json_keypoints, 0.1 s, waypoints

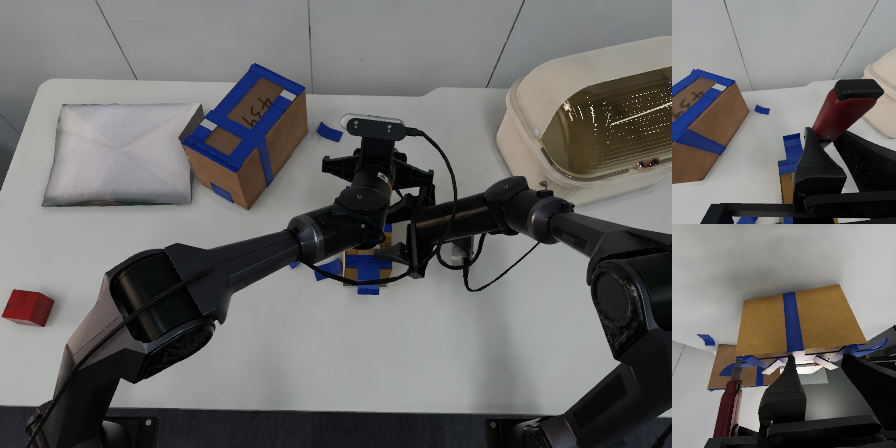R 318 -106 118, 12 69 -71, -98 20 3, 63. L 429 -96 198, 80 -20 -56, -19 -98 7, 28. Camera -8 -8 845, 43 -2 -90, -1 -100 2
{"right": {"points": [303.9, -188.8, 203.2, 359.0, -114.3, 116.2, 277.2, -97.6, 118.9]}, "left": {"points": [332.9, -72.4, 265.4, 424.8, -119.6, 199.9, 434.1, -72.7, 196.5]}}

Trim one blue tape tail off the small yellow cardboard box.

{"right": {"points": [299.2, -192.2, 182.4, 350.5, -121.8, 90.1, 269.3, -106.0, 94.1]}, "left": {"points": [343.8, -28.1, 267.4, 440.1, -57.4, 201.3, 443.3, -37.7, 200.3]}}
